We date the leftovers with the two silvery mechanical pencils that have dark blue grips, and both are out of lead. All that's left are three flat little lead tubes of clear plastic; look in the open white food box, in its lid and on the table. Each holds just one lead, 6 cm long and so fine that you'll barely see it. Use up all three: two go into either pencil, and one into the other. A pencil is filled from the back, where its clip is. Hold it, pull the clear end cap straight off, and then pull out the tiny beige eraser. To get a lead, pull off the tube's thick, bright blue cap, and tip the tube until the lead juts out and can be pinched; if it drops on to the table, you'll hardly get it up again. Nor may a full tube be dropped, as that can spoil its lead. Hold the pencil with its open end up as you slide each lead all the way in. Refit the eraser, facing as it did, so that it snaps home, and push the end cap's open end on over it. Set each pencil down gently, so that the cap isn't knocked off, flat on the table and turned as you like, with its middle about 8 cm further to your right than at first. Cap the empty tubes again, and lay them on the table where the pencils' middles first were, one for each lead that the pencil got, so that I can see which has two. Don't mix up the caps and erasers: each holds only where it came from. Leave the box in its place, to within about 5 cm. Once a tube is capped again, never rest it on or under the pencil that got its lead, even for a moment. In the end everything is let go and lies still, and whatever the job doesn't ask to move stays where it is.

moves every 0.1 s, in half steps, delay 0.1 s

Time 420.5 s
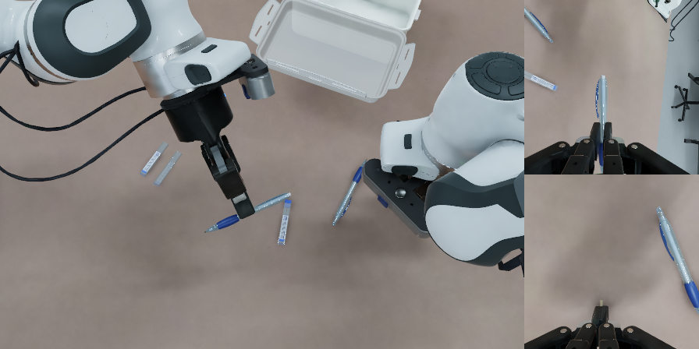C565 R567697324501600499437501578002e610541267 L501662309539570439516430430008e374564311

hold
R497474503 L502500496496494498500
R497446503 L505500493492486496500
R485422504504496505498 L508498488488478495500
R473406505506492508498 L508496485484474493500
R467410504506490508498 L509496482481474493500
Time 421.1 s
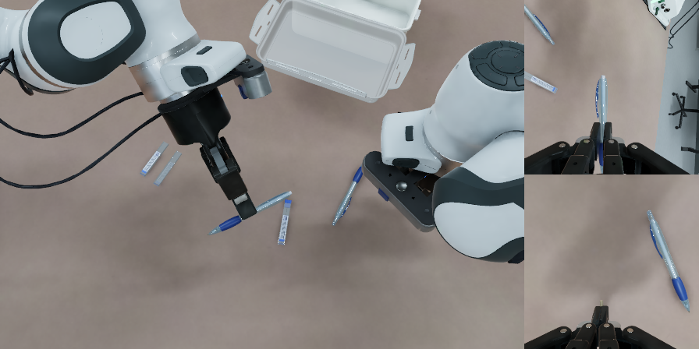C565 R565691326500600501436499577002e614539264 L502662309544568441519428433008e372564311

R453422506509486511498 L510496481479474491500
R441434511513482512498 L513494481479472491500
R429444515516478513498 L517492480478472490500
R442462515513482510498 L517490483481478490500
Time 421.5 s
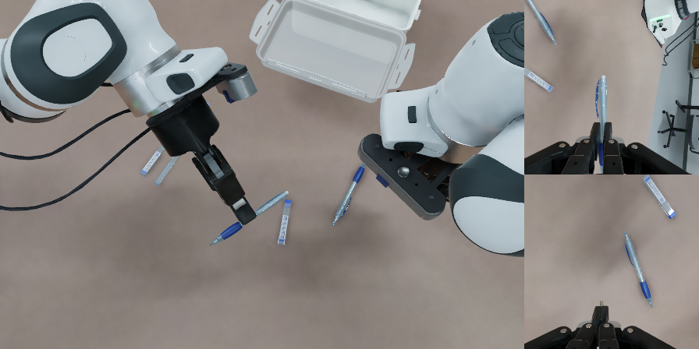C565 R559678327494600507432490573002e622535259 L502662307553563443526424440008e368564311

R435462518515480511498 L518490485481478490500
R430458525516478513498 L521488485480478488500
R416450531517474514498 L523486484478474487500
R431458527513478510498 L520488483481480487500
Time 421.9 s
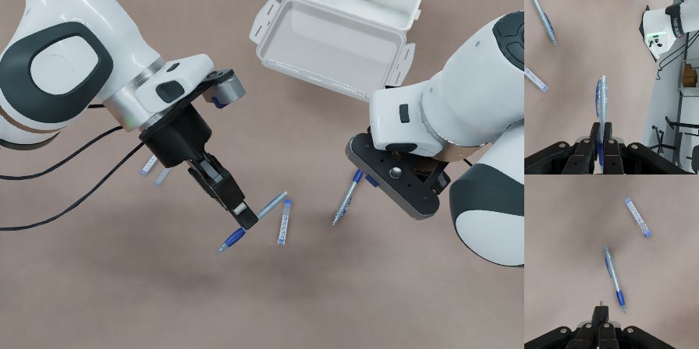C565 R550672329486598514427480566002e624535257 L503662305561558446531420448008e364566312

R427456528515478511498 L520486483480480488500
R422454529516476513498 L520486483478478487500
R414448531517472514498 L521484485478474487500
R430460525515478511498 L520484486481480487500
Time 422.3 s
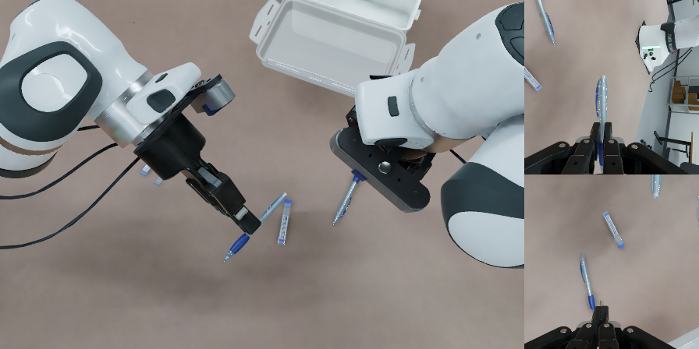C565 R541665332478595520423471556002e624535256 L504662304568553450533416457008e361569313

R424466506512482511498 L520484483480478485500
R419470487511482509498 L521482485477474485500
R413474477511482509498 L523482484477474485500
R422484466508486506498 L520482483481482487500
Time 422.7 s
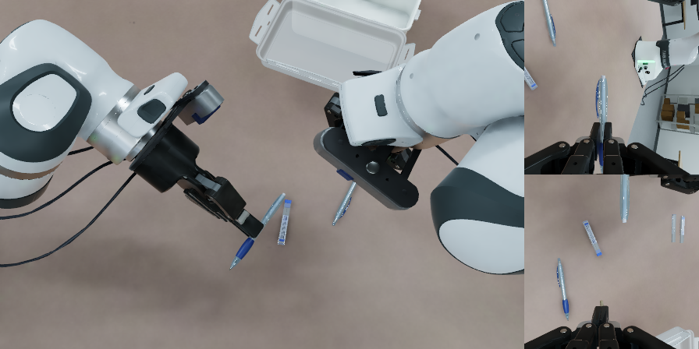C565 R531659332471592525420462547002e623535255 L505662303575548455536413466008e357574316

R439492465504492502498 L517482486487490488500
R456500469 L515482493489494491500
R464502476 L513484497492498491500
R469504482 L513486497494498492500
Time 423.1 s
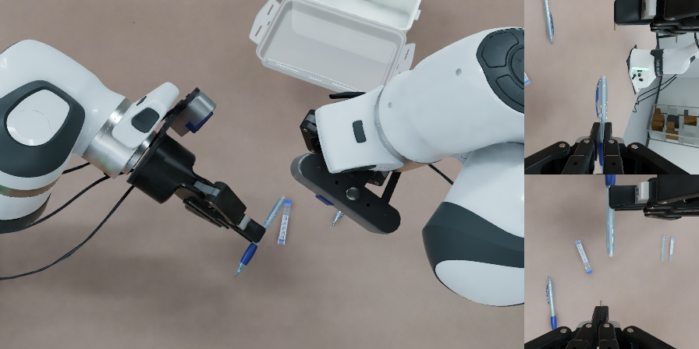C565 R524658325468591526419460543002e622535254 L506662301579544458535411472008e355580318

R472504485 L513486497495500494500
R473504486 L512488495495500494500
R474504488 L510492499498500494500
R474504488 L507496502
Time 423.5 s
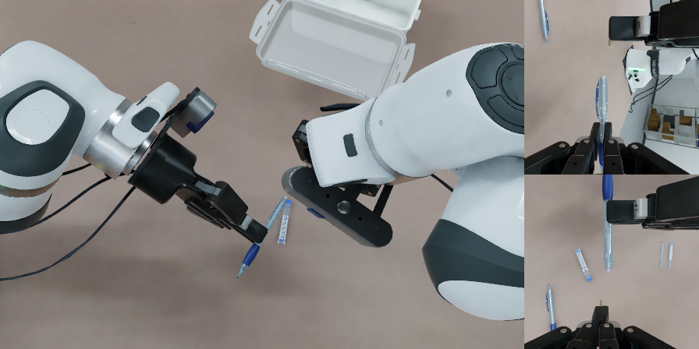C565 R522658322468591526419460542002e622535254 L507660300580542457534410474008e354581318

R475504489 L504498505
R478504492 L502500506
R480504498 L501502504
R483504501
